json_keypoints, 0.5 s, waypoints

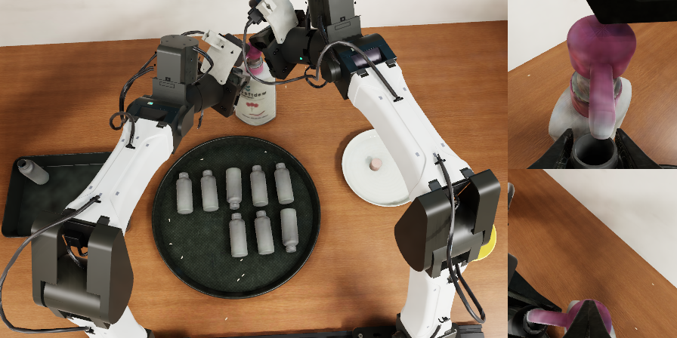R 516 2 276, 53 68 -51, 79 -62 0, 0. L 489 36 209, 61 -58 -54, -67 -74 5, 28. Camera 24 20 891, 37 0 -93, -5 -100 -2
{"right": {"points": [452.0, -78.8, 336.8, 507.9, 8.6, 275.7, 523.6, -3.8, 275.7]}, "left": {"points": [416.2, 105.6, 274.5, 472.9, 18.0, 210.6, 505.0, 53.6, 208.3]}}

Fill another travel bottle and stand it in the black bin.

{"right": {"points": [452.0, -79.5, 337.0, 507.9, 8.3, 276.4, 523.8, -4.2, 276.4]}, "left": {"points": [416.0, 104.4, 269.8, 481.4, 27.2, 204.4, 494.7, 42.0, 203.4]}}
